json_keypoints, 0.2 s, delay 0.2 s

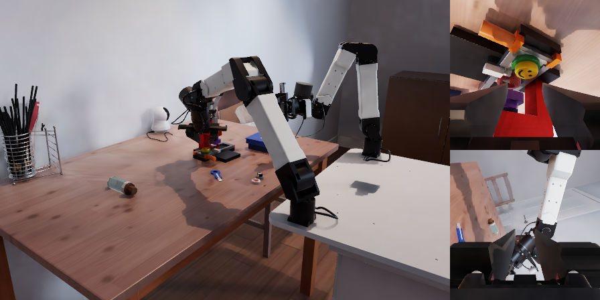R 279 -9 207, 20 97 11, 20 -15 97, 27. L 493 66 67, 25 -50 -83, 89 46 0, 38. Camera -343 1109 502, 55 -77 -33, -81 -58 1
{"right": {"points": [255.1, -126.4, 193.8, 274.2, -6.0, 184.1, 283.4, -12.9, 229.2]}, "left": {"points": [462.0, 125.4, 166.9, 518.5, 79.0, 67.4, 466.6, 52.5, 67.4]}}

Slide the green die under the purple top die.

{"right": {"points": [252.8, -121.4, 191.4, 278.1, -2.5, 179.0, 295.0, -10.5, 220.6]}, "left": {"points": [445.9, 162.7, 208.7, 506.4, 114.2, 112.6, 454.9, 86.4, 112.0]}}
